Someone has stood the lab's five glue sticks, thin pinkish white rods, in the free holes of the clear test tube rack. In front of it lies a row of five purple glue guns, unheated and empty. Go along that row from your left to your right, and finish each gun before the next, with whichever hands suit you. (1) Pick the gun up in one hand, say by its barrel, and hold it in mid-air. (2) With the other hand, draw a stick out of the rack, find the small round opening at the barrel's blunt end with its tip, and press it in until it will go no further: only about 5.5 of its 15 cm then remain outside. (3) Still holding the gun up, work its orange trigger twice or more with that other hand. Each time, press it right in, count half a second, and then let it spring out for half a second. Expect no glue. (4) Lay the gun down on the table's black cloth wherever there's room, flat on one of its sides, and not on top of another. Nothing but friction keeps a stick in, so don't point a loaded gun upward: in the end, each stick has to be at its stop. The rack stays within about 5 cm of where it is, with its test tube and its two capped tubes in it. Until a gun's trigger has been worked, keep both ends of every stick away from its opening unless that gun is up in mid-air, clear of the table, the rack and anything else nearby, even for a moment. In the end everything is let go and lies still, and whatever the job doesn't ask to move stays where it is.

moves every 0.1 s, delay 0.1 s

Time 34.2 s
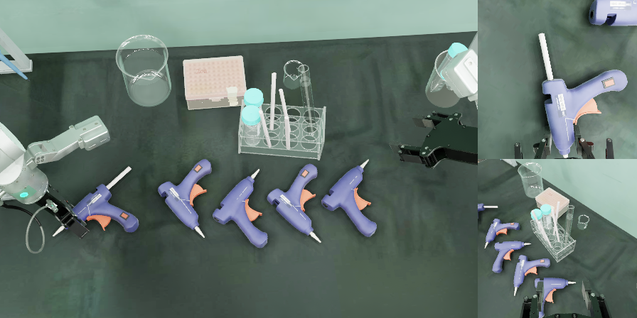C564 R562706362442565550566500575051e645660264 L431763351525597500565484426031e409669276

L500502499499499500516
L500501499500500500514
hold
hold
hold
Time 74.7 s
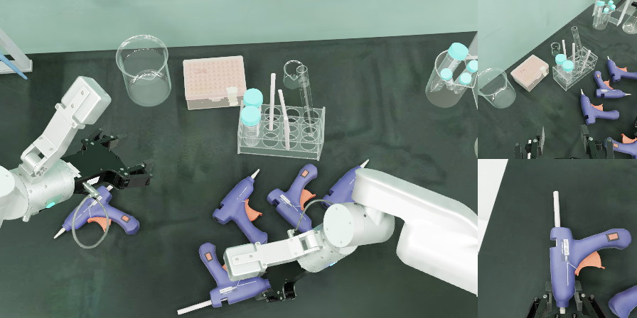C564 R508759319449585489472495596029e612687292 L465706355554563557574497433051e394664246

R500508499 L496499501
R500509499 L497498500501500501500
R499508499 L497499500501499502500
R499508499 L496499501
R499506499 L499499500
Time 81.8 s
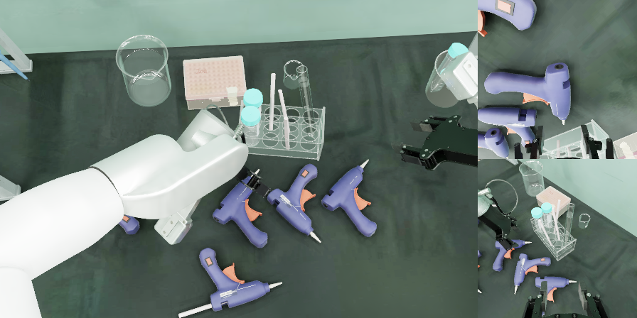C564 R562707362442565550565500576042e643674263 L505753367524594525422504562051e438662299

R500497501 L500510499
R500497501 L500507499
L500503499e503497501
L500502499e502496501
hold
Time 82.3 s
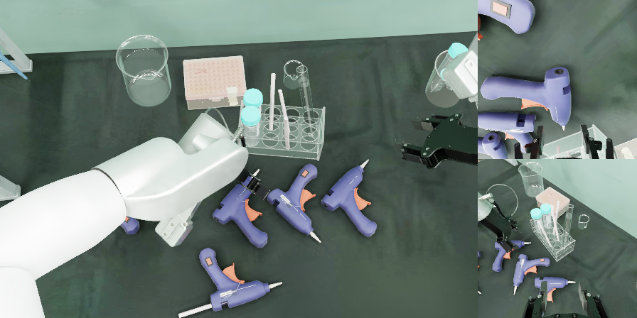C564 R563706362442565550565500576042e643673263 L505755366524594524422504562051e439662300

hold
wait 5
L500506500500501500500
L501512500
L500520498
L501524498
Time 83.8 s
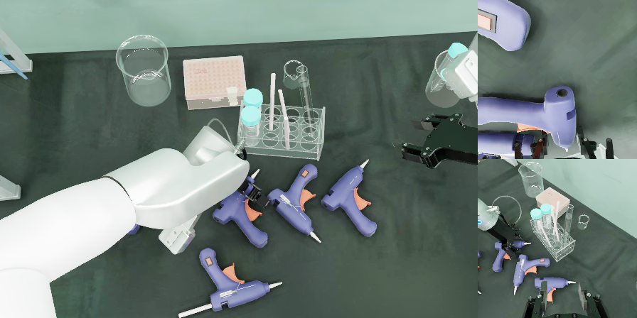C564 R563706362442565550565500576042e643673263 L506764366525594524422505563030e442666300

L500501500500501500471
L499501500500500500471
L499501500500500501471
L499495499
L500489499
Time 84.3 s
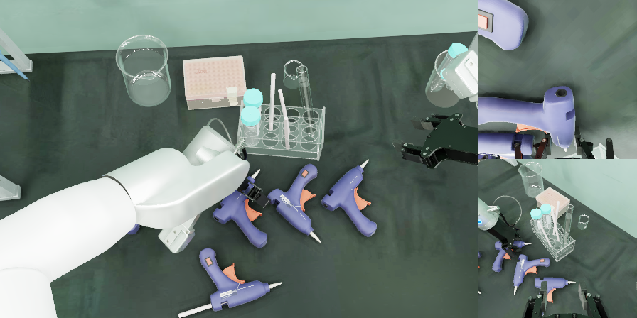C564 R563706362442565550565500576042e643673263 L506764366524594524423504563030e441665300

L501476500500499499490
L501466501500498498490
L501467499499494496490
L502471498499490494490
L503482495498487493490
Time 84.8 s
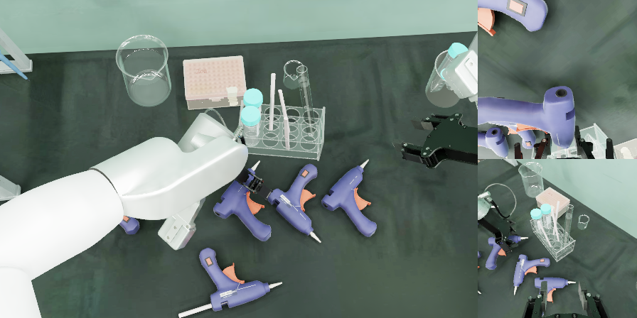C564 R563706362442565550565500576042e643673263 L506752365526593524417509556030e436662298

L503488494498485492490
L503494491497485491490
L503494491496485490490
L504494491496485490490
L503494492496485490490
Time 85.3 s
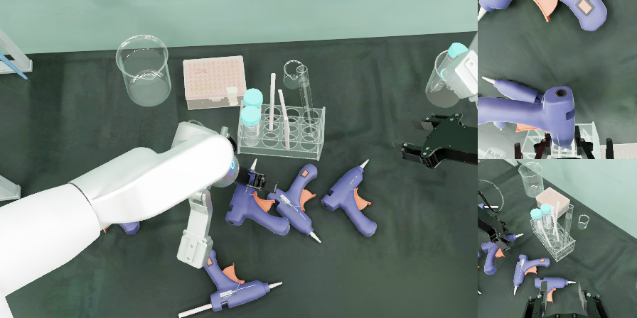C564 R563706362442565550565500576042e643673263 L508747361533590528408525529030e429664294

L503494491495485490490
L503494492495485490490
L504494491495485490490
L503494491495485490490
L503494492494485490490
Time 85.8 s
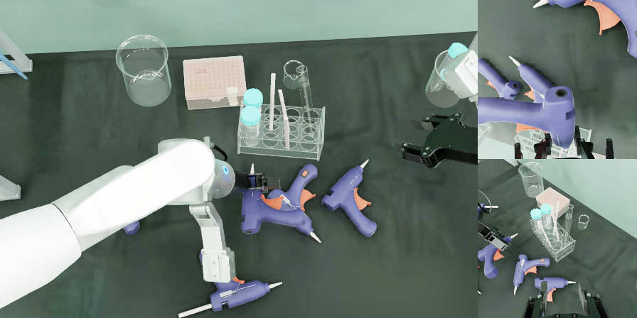C564 R563706362442565550565500576042e643673263 L509745357541586531410543500030e422668289

L503494492494485490490
L503494492494486490490
L503494491494486490490
L503493492494486490490
L503493491493486489490
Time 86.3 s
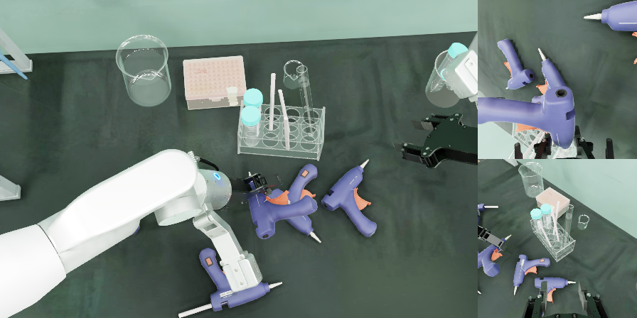C564 R563706362442565550565500576042e643673263 L511742353547582533423556471030e418671284

L503494492493486489490
L503494492493487490490
L503493492493487489490
L503493493493487489490
L503494492492487489490
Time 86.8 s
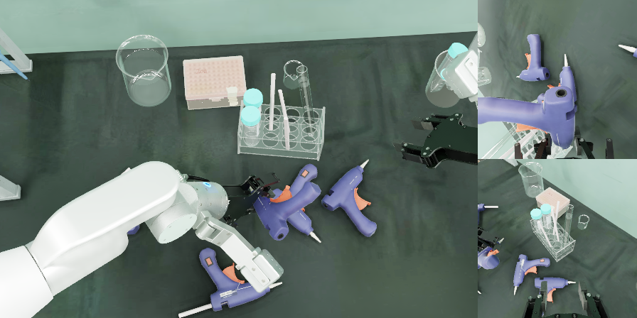C564 R563706362442565550565500576042e643673263 L512739349554577535445563446030e414675279

Re501495499 L503493492492487489490
Re501495499 L502493492492487489490
R502501501 L503493492492488489490
L503494493492488489490
L503494493492488489490
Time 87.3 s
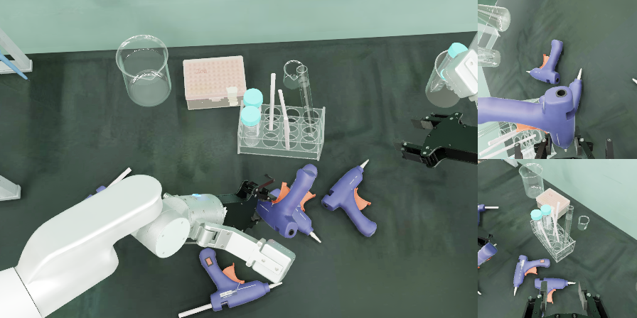C564 R562705362442564550565500576042e643673264 L514736345560571537473562426030e411678273

R497502501 L502494492491488489490
R494503502 L502493492491488489490
R486505505500498498500 L502493493491488489490
R481507508501497497500 L503493493491489489490
R472507511501495497494 L502494493491489489490
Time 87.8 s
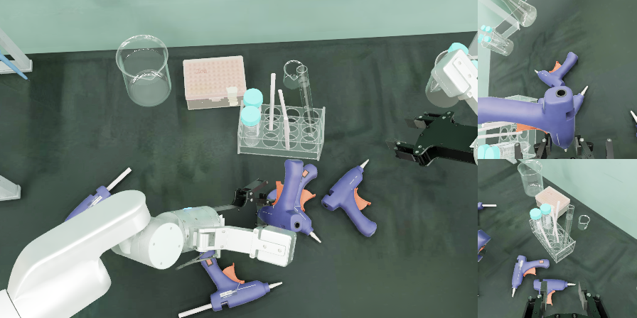C564 R558708364443566550564498577042e641674268 L515733341566565539502550413030e408682268

R468509513501494496494 L502494493490489489490e498512486
R477505508501496498500 L501496495494494493490
R477505508501496498500 L501495496495495493490
R474509513501495497500 L502494495492492491490
R474507508501495498500 L501496497494493493490
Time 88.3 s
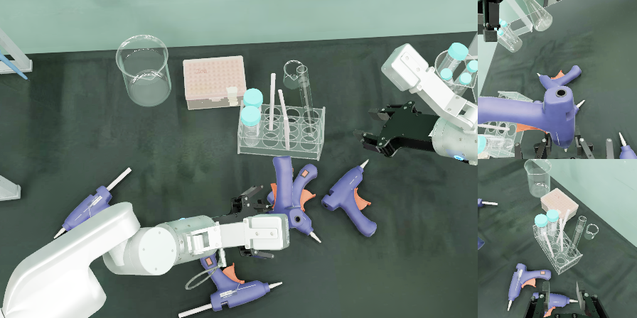C564 R546712370443568546557493582036e633678278 L517731338570560540522534409030e408686262

R475506510501495497494 L501496496494494493490
R471508513502495496494 L501494495492492491490
R474506509501496498500 L501495496494494494490
R477505508501496498500 L501496496494495494490
R480506510501496497500 L501495497494494493490
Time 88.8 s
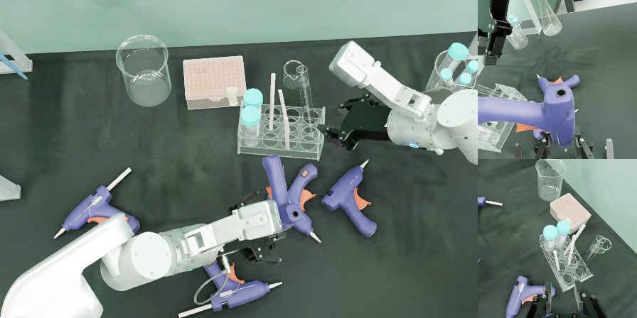C564 R535716375444570544551488585031e624679287 L518729336573555540535519409030e407688259

R478505508501495498500 L500497497494494494490
R486503506501497499500 L500497497496496496490
R489502505501498499500 L500497498497497496490
R490502504501498498500 L500497498497497495490
R490502503 L500497499497497496490
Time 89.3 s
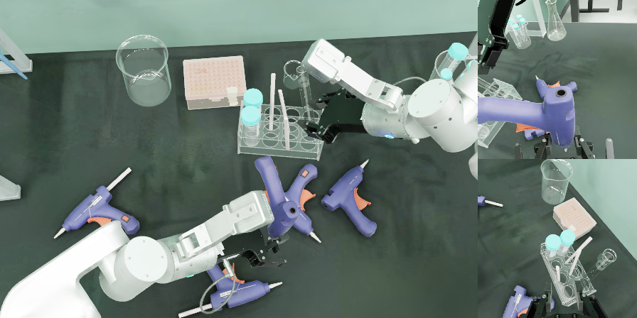C564 R527719377444571542547486587031e618678292 L518728334575552541543508410030e407689256

R491501503500498499500 L500497499497497497490
R493502503 L500497499498497497490
R495500503 L500498499
R495501502501499499495 L500498500499499498490
R494501502501498499495 L500497500498498498490
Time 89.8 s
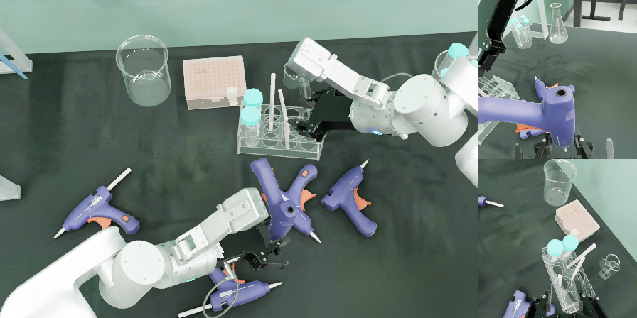C564 R524720379444572541545485588029e615678294 L518727333576551541547502411030e407690254

R494500502 L500498500498498498490
R497499502
L500498501
L499498502
L499498502
